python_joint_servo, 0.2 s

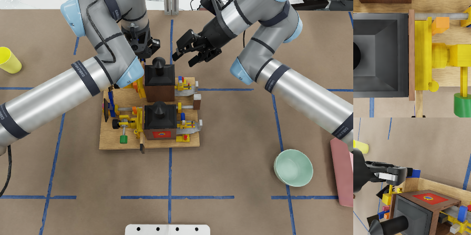R joints 52 -39 56 -22 149 76, 589 -43 206, -17 68 -71, 17 -69 -70, 71. L joints -47 -151 -62 -94 -120 -236, 654 92 127, 2 1 -100, -3 100 1, 8. Camera 187 -18 796, 35 -1 -94, 0 -100 1
right.servo_j([0.903, -0.675, 0.979, -0.388, 2.608, 1.328])
right.gripper.move(0.071)
left.servo_j([-0.815, -2.632, -1.080, -1.645, -2.092, -4.124])
left.gripper.move(0.008)

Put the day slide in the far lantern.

right.gripper.move(0.072)
left.servo_j([-0.820, -2.641, -1.061, -1.653, -2.096, -4.119])
left.gripper.move(0.022)
